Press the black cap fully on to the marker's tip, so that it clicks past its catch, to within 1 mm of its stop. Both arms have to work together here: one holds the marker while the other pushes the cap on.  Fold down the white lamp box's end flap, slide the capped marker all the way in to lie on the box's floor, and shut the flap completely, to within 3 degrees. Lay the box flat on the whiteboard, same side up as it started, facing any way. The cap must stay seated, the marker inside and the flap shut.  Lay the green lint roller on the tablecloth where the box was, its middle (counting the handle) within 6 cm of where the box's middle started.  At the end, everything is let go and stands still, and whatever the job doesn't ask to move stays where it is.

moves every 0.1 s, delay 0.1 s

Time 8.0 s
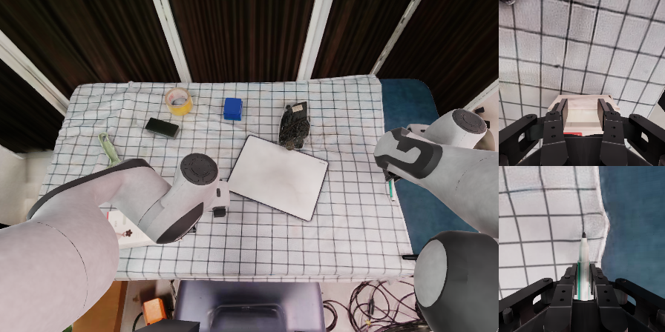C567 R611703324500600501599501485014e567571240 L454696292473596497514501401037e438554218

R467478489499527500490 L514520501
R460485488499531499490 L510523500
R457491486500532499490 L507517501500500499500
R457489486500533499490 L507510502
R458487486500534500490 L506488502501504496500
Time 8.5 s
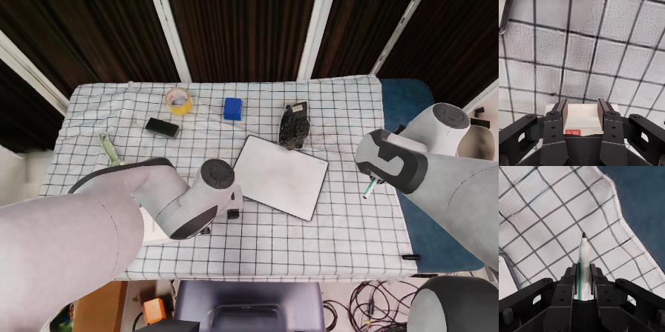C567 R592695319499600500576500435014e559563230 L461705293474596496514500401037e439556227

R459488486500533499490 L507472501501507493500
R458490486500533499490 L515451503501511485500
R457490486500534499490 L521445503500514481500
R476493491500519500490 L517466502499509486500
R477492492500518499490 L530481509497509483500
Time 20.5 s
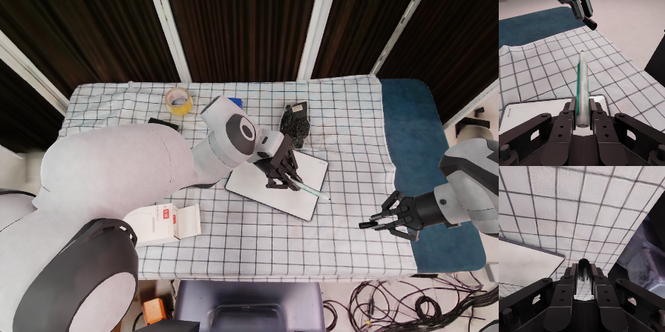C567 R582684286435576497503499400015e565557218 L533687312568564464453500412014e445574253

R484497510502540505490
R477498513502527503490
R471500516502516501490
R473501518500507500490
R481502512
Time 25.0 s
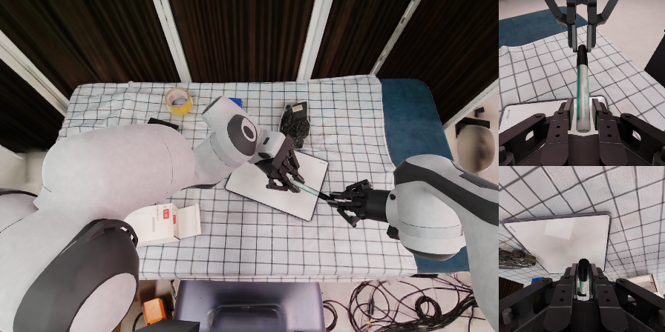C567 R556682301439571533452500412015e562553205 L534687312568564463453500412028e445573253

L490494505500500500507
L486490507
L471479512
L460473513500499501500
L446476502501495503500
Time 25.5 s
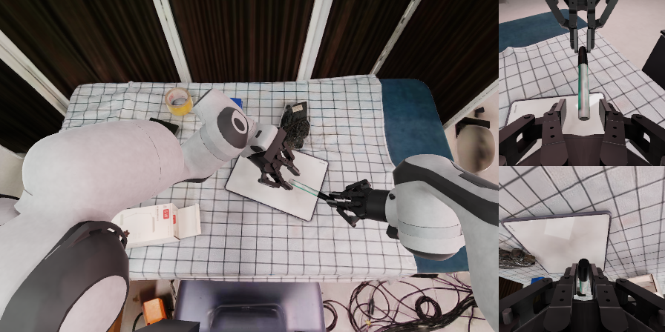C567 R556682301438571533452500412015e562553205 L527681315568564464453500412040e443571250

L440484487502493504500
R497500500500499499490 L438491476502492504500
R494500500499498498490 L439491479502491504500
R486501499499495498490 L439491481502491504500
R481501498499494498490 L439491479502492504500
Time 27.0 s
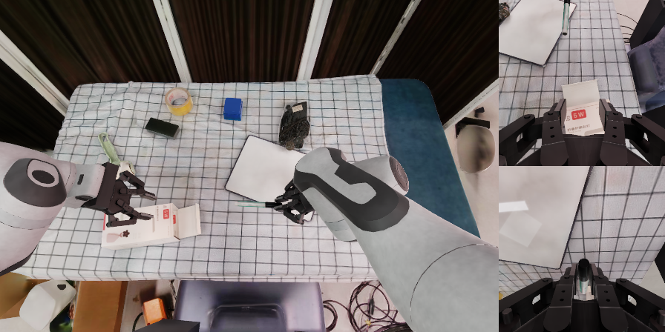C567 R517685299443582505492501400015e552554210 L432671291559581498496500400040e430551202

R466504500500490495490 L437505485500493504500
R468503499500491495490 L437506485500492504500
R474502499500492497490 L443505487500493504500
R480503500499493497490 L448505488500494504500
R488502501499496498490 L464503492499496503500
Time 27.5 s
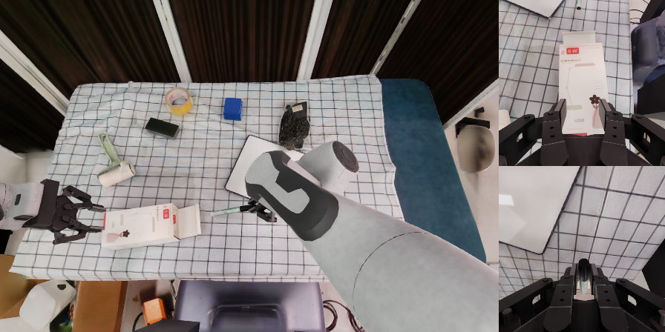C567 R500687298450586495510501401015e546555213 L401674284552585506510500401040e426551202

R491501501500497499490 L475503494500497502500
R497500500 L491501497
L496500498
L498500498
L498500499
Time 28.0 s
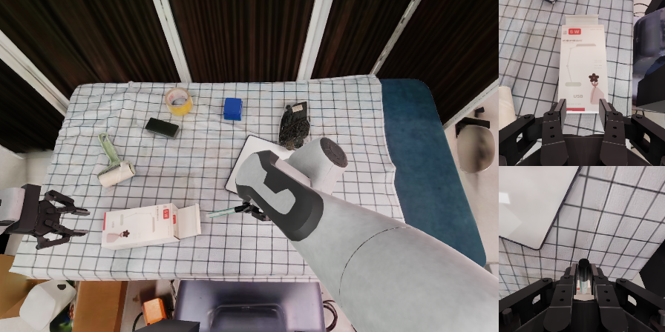C567 R497687298451587493514500401015e544556214 L393675283550586507514500401040e424551203

L498500499
L498500499
L498500499
L498500499
L498500499
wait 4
R492502499
R485503498
R470506496
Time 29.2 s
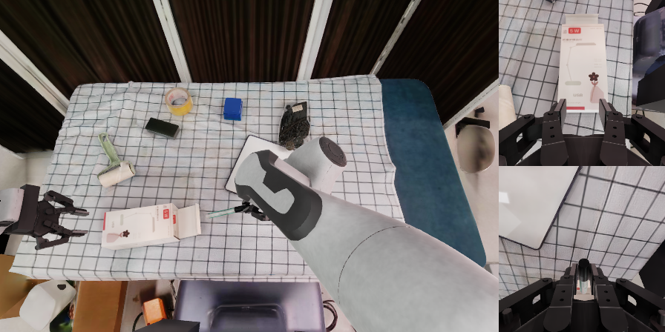C567 R496687298451587493515500401015e543556215 L393675283550586507514500401040e424551203

R461509495
R456511494
R457512495
R459511495
R459511495
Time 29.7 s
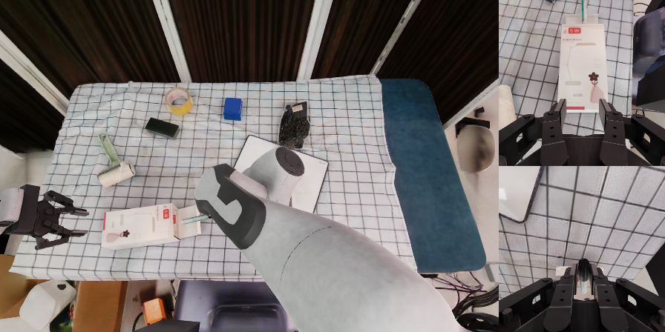C567 R475692295451587493515500401015e536560218 L392675283550586507514500401040e424551203

R459511495
R460511495
R468511497500501503490
R475511497499501505490
R480511499499501507490
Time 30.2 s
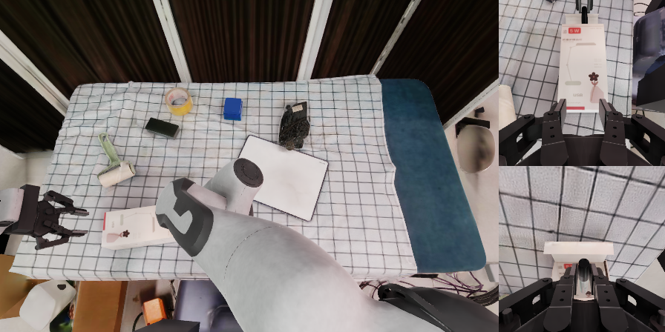C567 R456698292449586492514500401015e527565223 L392675283550586507514500401040e424551203

R479511498499500508490
R478512497499500509490
R479513497499501508490
R479512498499501508490
R477511497499500508490
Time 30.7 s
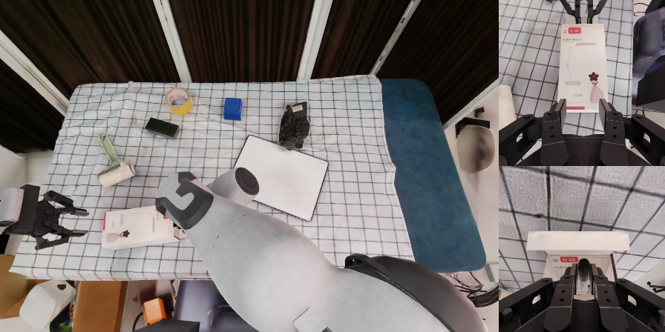C567 R445705290438578491514499401015e523571230 L392675283550586507514500401040e424551203

R481510498500500508490
R485509499500501506490
R492504499500501503490
R496500500
hold
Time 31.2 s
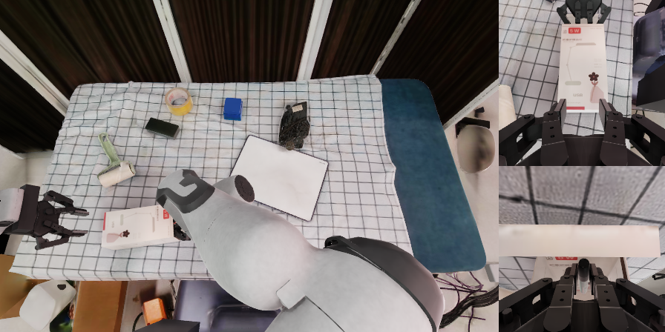C567 R438709290431572490514500401015e520576234 L392675283550586507514500401040e424551203

hold
hold
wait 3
R500499499500500500514
R500500499500500500507
R501500500500500500507
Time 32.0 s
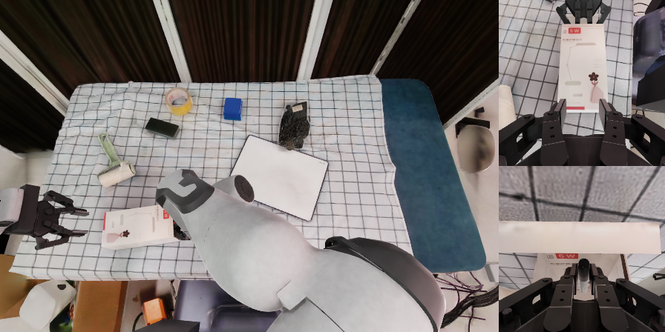C567 R438709290431572490514500401018e521576234 L393675283550586507514500401040e424551203

R501500500
R506494501
R511488501
R523478503500500499500
R532473504500500498500
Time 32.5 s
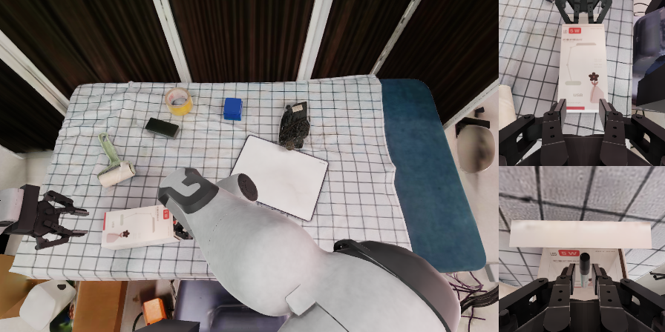C567 R441705290431572491514501401021e523573232 L393675283550586507514500401040e424551203

R539480506501499490509
R541490506502499483509
R539498506502499478506
R539498506503499478500
R535505506502499481500
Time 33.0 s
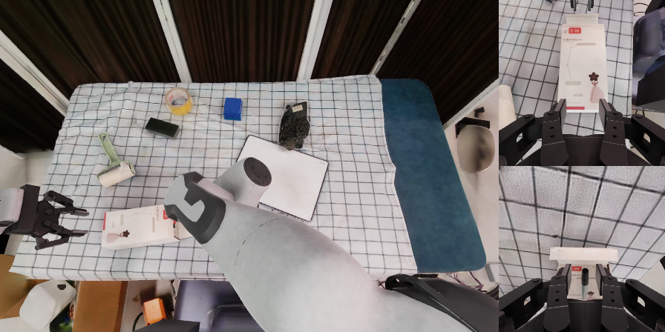C567 R461698294451587493515501401030e529565224 L393675283550586507514500401040e424551203

R526513505502499485500
R510523502501500492500 L498508499499500502500
R500526501 L495515499499500504500
R491523500 L491527499499500506500
R486518500 L490532500499500508500
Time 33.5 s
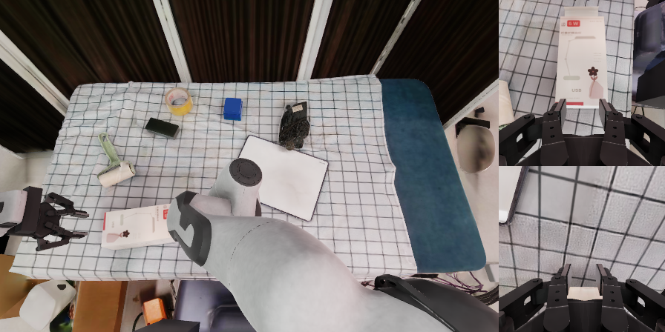C567 R469707295467594495515500401030e526566225 L391678282547588507514500401040e424551205

R483509499 L490535500499500508500
R483505498 L491533500499500508500
R485493499 L493529501499500506500
R487486499 L495526501500500505500
R486481499 L500520502
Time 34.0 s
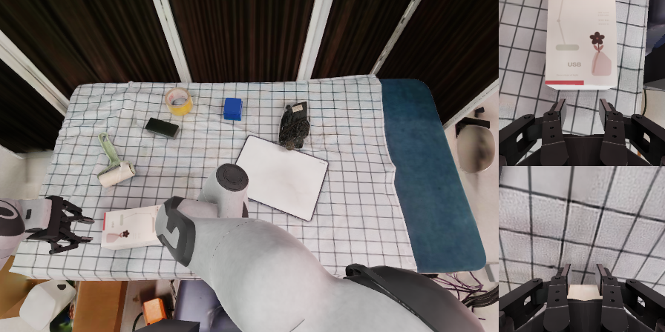C567 R461709294466594495515501401030e522569226 L386694281535593505514500401040e420553214

R485481498 L502517502
R482485497 L506509502
R480487496 L507504503
R481491497 L509500503
R483494498 L508500502
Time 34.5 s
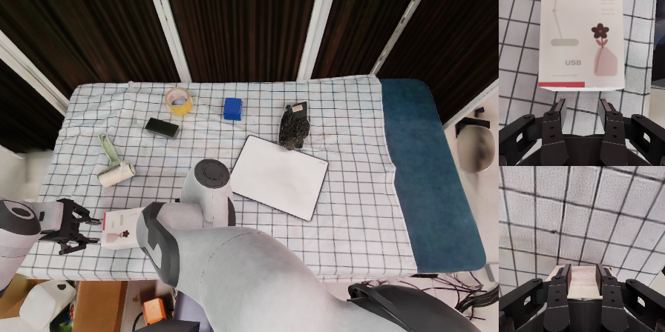C567 R452700292466594495515501401030e522567222 L388700282534594505513500401040e418554218

R489499499 L507501502
R492501500 L506501502
R494502500 L506501502
R494501500 L506500502
R495501500 L505500501
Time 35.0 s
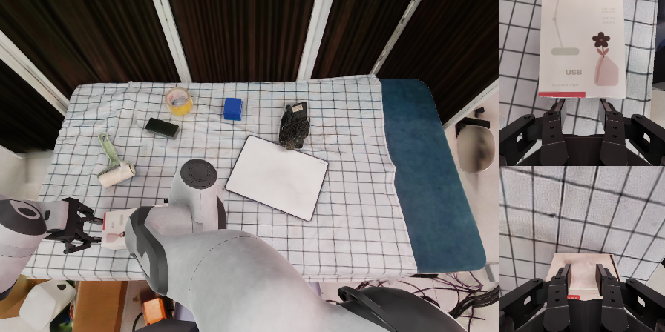C567 R447699292466594495515500401030e521567222 L390700282534594505514500401040e419554217

R495501500 L505500501
R495501500 L505500501
R495501500 L505500501
R496501500 L505500501
R496501499 L505500501
R496501499 L505500502
R496501499 L505500502
R496501499 L505500502
R496501499 L505500502
R496501499 L505500501
R496501499 L505500501
R496501499 L505500501
R496492499 L505492502
R496484499 L505484502
R501472500 L510472504
R506466500499500501500 L515468505499501499500
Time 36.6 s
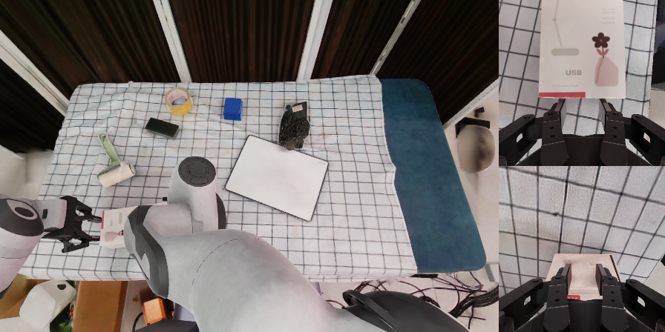C567 R447695293467594496515501401030e522566221 L391695283533594506514501401040e421553214

R525478505499503500500 L533480515499503499500
R541492511499505500500 L548494524499505499500
R550502514500505500500 L558504529499506499500
R547499515501505501500 L555502530500506500500
R543496513501506501500 L551499528500506500500
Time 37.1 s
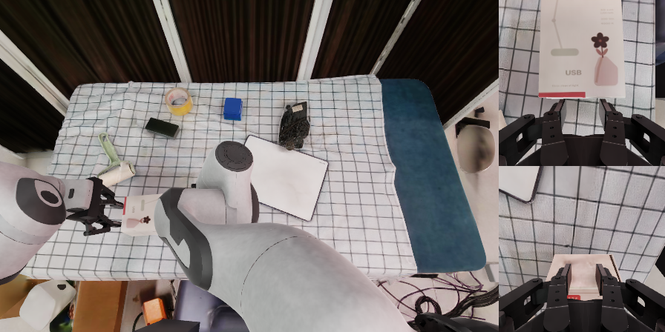C567 R467689298467594497507500400030e532560217 L410689292534594502506500400040e426552211

R545497513500506501500 L553500528500506499500
R546498514500505501500 L554502529500505499500
R545498515500505501500 L554502529500505499500
R544497514500506501500 L553501529500506500500
R544498514500506501500 L554500529500506499500
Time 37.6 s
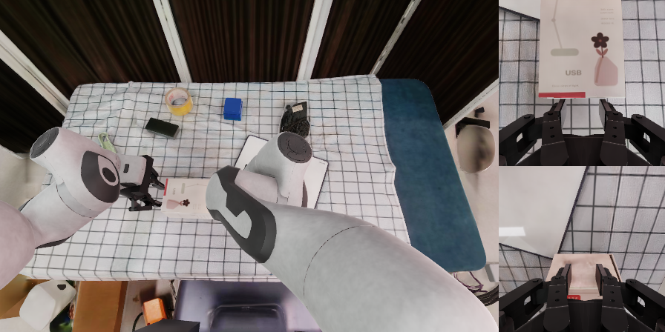C567 R494688305467594502495500400030e540558216 L437688306534594499494501400040e430553219

R544497515500505501500 L554500529499506499500
R544498515500505501500 L554501528499505500500
R544498516500505501500 L554501528499506500500
R544497516500505501500 L555500528500506500500
R543497517500505501500 L554500528500506500500
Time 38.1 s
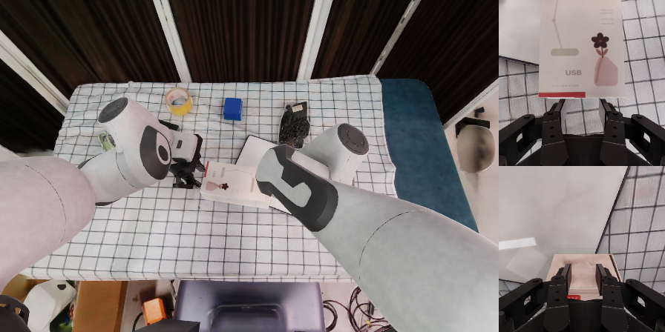C567 R519688312467594505485501401030e546557217 L462688319534594495484500401040e434557230

R543498517500505501500 L554500528499506500500
R542500516499505501500 L553501527499505499500
R540499516500505501500 L552501527499505499500
R524510512500503501500 L535512518500504500500
R510521507 L520522510
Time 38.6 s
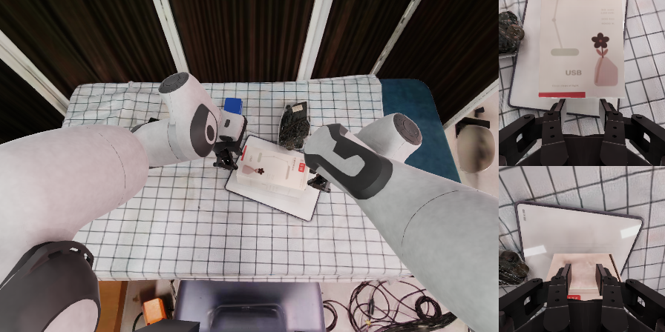C567 R546688320468594509474501404030e551558222 L491689334533594491473501404040e440566244

R497523504 L506523503
R495515504 L504515503
R495506503 L504507502
R495506502 L504507501
R495505502 L504506501
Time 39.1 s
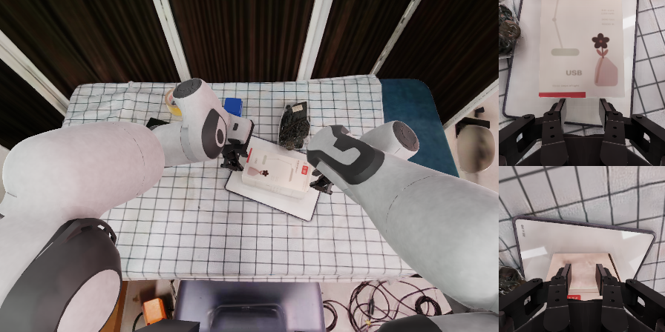C567 R548697321468594509473500404030e550562228 L493697335533594491472500404040e441570250

R495502501 L504503500
R495500501 L504502500
R495500501 L504502500
R495500501 L504502500
R495500501 L504502500
R495500501 L504502500
R495500501 L504502500
R495500501 L504502500
R495500501 L504502500
R495500501 L504502500
R495500501 L504502500
R495500501 L504501500
R502500499 L496501502
R509500497 L489501504
R514489496499500497540 L479490507500503500500
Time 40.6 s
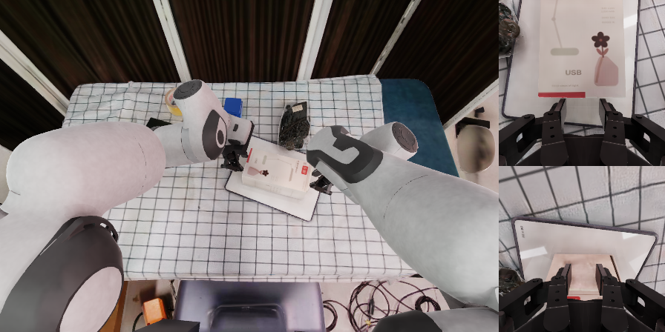C567 R549698321468594509474500404030e550562228 L492698336533594491472500404040e441571250

R518477495498501492540 L473478509500505502500
R512462495496500487540 L466459509501509504500
R509457495495500485540 L462452508502512506500
R510457496495501484534 L448467508502513506530
R512458496496501484526 L437485509502513506530
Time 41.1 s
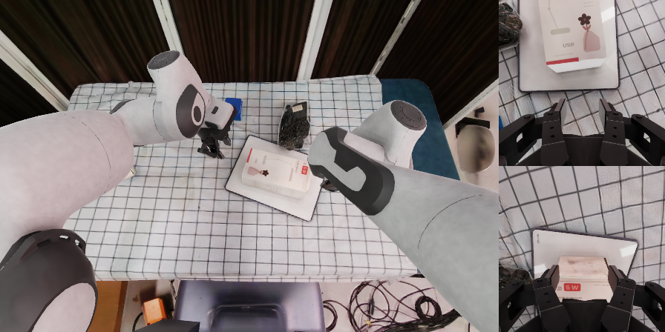C567 R554682319485599505474500404063e552557218 L477682340526596489457501410041e437566245

R510470497496500488518 L432505508502513505528
R507480498497500492509 L433508507502513505518
R505494499498500496500 L436508507503512504509
R504498500 L434508508503512504500
L433508508504512504500
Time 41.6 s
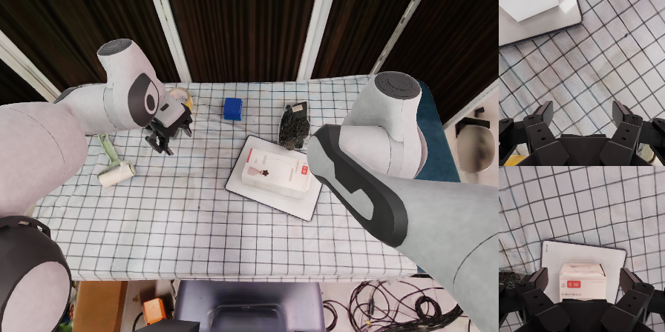C567 R557670319500600500474500403085e554554212 L443682344515598488437500423070e430566245

R503500500 L434509508504512505500
R503500500 L435509508504512504500
R503500499 L434509507504512504500
L433508508504512504500
L434508507504512504500
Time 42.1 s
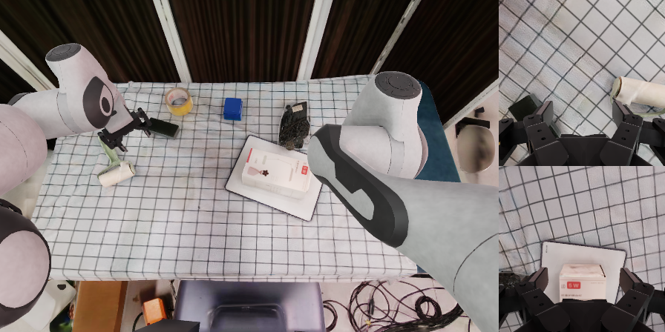C567 R558670318500600500474500404085e554554212 L408686348506600493421500439070e421568248

L440507507504511503500
L443507507504510502500
L460505505503507502500
L475504504502505501500
L491502502501503501500
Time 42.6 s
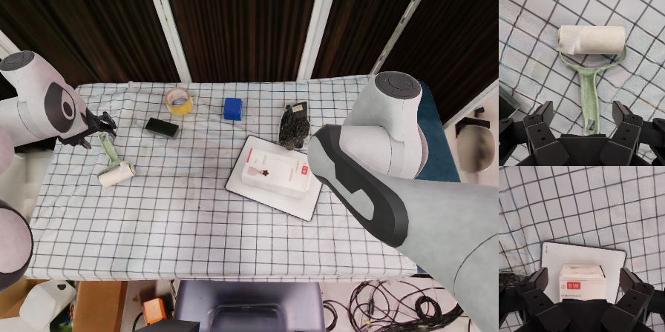C567 R558670318500600500474500404085e554554211 L382690351501600499411501454070e413572250

L495501501
L497500500
L497500500
L497500500
L497500500
L497500500
L497501500
hold
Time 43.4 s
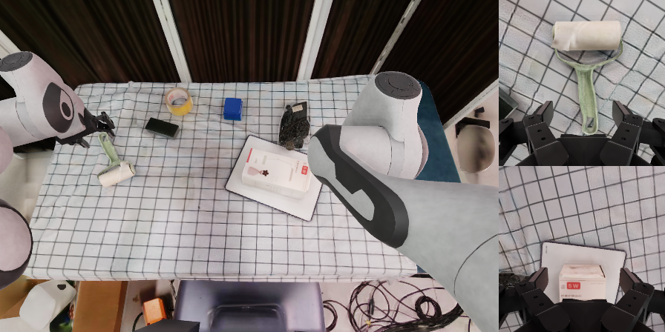C567 R558670318500600500474500404085e555554211 L380690352501600500411500455070e413573250

hold
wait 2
L499509498500500500495
L499517496500500500495
L498532493
L498539492
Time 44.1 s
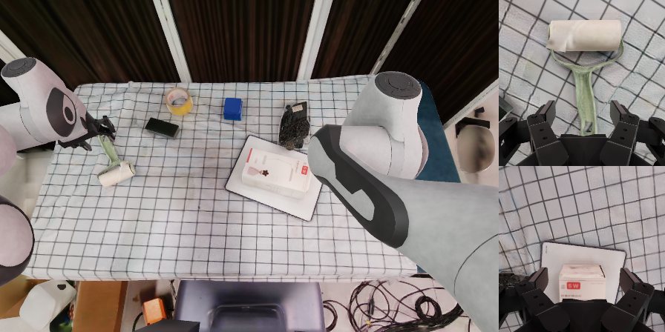C567 R558670318500600500474500404085e555554211 L380695351501600499411500455065e412574252

L499535495
L499526498
L500517500
L500517500
L499511501500500500460
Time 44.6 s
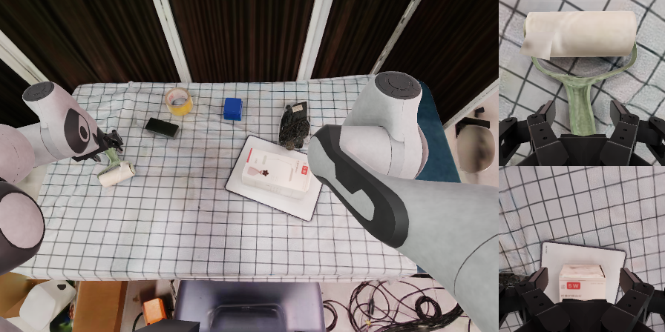C567 R558670318500600500474500404085e555554211 L379710349501600500410500455065e410580256

L499503501500500500460
L499497501500500500460
L500499499500500500460
L500500498500500500460
L500500498500500500463
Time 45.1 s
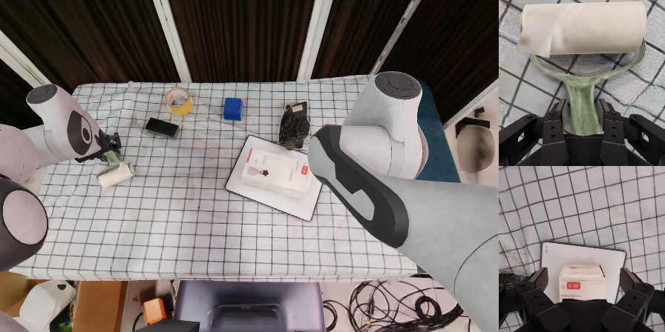C567 R558670318500600500474500404085e555554211 L379712349501600500410501455037e409581257

L500500498500500500463
L500500498500500500463
hold
hold
hold
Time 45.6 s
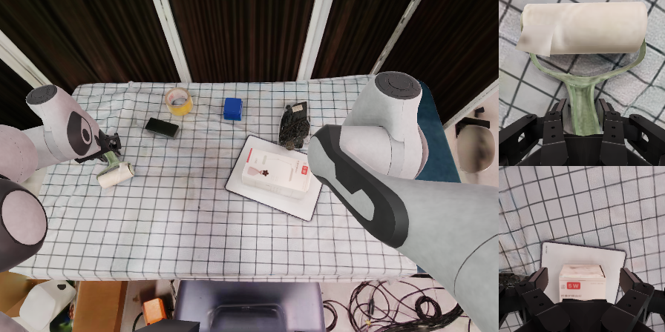C567 R558670318500600500474500404085e555554211 L379712349501600500411501455037e409581257

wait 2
L500493500
L500485500
L504470496
L507462491
L521474473
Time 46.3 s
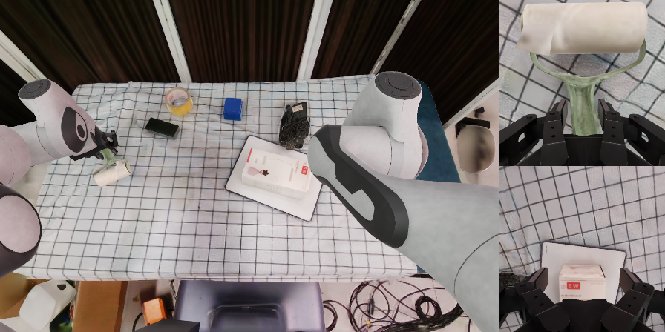C567 R558670318500600500474500404085e555554211 L380704348500600500410500456037e411577253

L531491459
L540503450
L539500451
L537496451
L537497450
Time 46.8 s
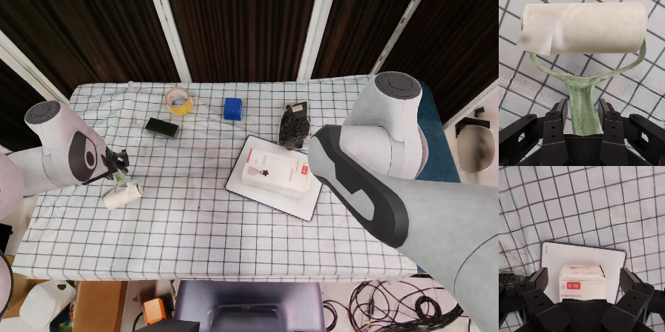C567 R558670318500600500474500404085e555554211 L396700325501600499410500456037e419563238

L538499451
L539499451
L536499454
L533499457
L521512474
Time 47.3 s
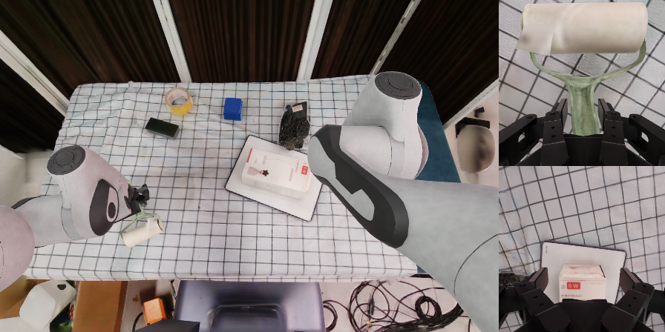C567 R558670318500600500474500404085e555554211 L415700299500600499410500456037e427554222

L512524488
L503527500
L500520503
L499509504
L499507503
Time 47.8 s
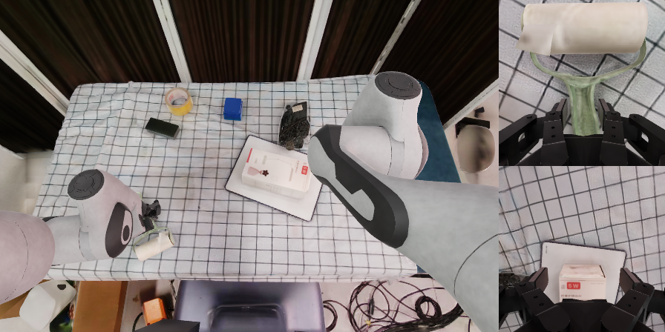C567 R558670318500600500474500404085e555554211 L420710293501600500410501456037e427556226

L500505502
L500502503
L500500503500499500534
L500500502500499500534
L500500502500500500534
